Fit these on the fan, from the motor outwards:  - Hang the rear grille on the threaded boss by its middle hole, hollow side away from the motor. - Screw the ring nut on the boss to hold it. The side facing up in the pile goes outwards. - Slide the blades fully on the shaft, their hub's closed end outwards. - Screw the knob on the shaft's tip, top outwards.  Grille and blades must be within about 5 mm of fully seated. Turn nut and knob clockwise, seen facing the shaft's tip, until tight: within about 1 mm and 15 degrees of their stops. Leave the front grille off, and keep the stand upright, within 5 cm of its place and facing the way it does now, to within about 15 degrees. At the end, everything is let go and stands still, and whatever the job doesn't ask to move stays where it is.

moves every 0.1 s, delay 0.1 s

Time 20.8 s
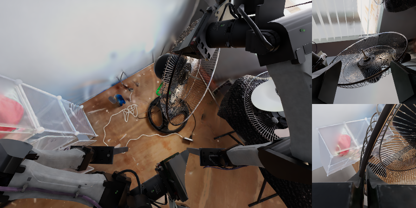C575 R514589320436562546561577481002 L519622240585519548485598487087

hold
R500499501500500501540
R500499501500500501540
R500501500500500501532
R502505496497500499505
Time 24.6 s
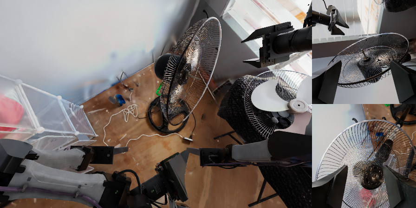C575 R583613330489587548519549415063 L519622240585519549485598487087

R544533496488518496500
R545533493488518496500
R545533492488518496500
R545532491488518496500
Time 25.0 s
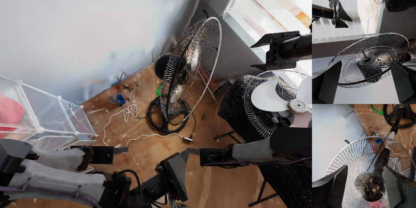C575 R596620327499591540502540409063 L519622240585519549485598487087

R546533490488518496500
R545533488488518496500
R544532486488517496500
R544531484488517496500
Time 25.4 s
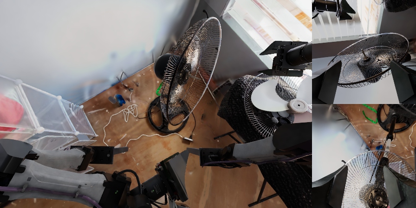C575 R608627323506595531487532406063 L519622240585519549485598487087

R545532482488518496500
R543531481488518496500
R542532478487518497500
R542531476487518497500
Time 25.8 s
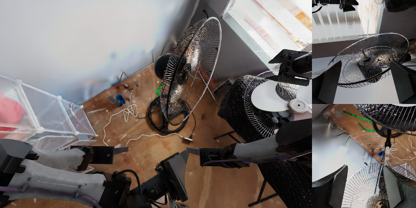C575 R618633317512597522471524407063 L519622240585519549485598487087

R540531475487517497500
R539531472487517497500
R538531470486517497500
R537530469487517497500
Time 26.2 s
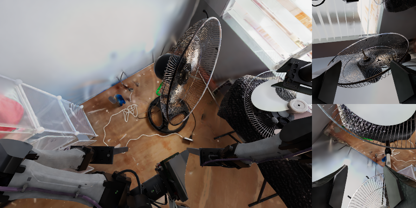C575 R628639309515598511456517412063 L519622240585519549485598487087

R536530466486517497500
R534530463486517498500
R532529463485516498500
R531530460485517498500
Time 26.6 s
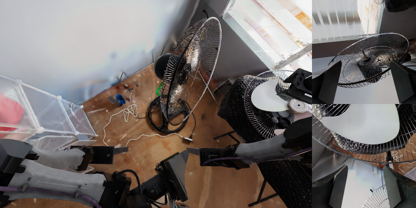C575 R637645300517599500442510419063 L519622240585519549485598487087

R529529459485516498500
R526528459485516499500
R520522468487511499500
R516520471488509499500
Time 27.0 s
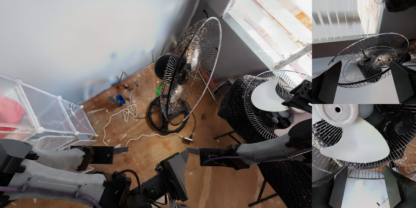C575 R645650290517598489430504429063 L519622240585519549485598487087

R513519473489508500500
R513519472489508500500
R512518473489508500500
R509517476489506501500
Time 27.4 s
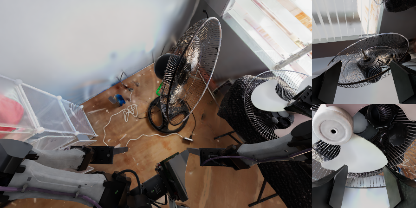C575 R647652285517597484425502434063 L519622240585519549485598487087

R508516478490505501500
R507515479490505501500
R507515479490505501500
R506515479490504501500
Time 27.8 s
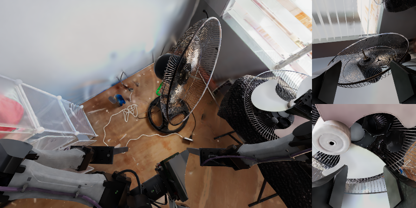C575 R649653283516597482423501437063 L519622240585519549485598487087

R505515479491504501500
R504513482491503502500
R503511485492502501500
R503510487492501501500
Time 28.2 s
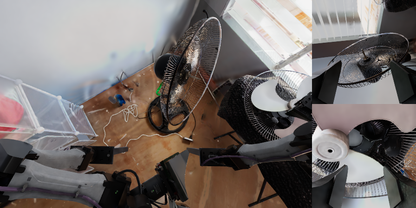C575 R650655280516597479421500439063 L519622240585519549485598487087

R502510487492501501500
R502510487493501501500
R501508489494501502500
R500506491495501501500
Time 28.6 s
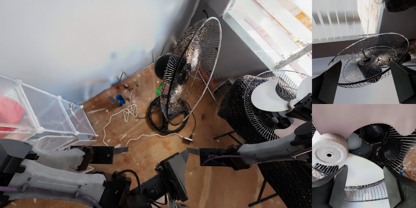C575 R650656278515596476420497440063 L519622240585519549485598487087

R499503495497500501500
R498500497
R497500498
R497500499
